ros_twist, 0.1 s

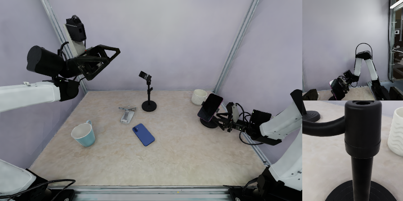R 367 -386 71, 70 67 -25, 68 -73 -3, 52. L 274 125 460, -10 -95 28, -99 10 0, 91. Camera -84 1 575, 77 0 -64, 0 -100 0

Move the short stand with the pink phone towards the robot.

right_twist: {linear: {x: 0.021, y: 0.019, z: -0.006}, angular: {x: 0.02, y: 0.01, z: -0.01}}
right_gripper: {position: 0.052}
left_twist: {linear: {x: 0.000, y: 0.000, z: 0.000}, angular: {x: 0.00, y: 0.00, z: 0.00}}
left_gripper: {position: 0.092}
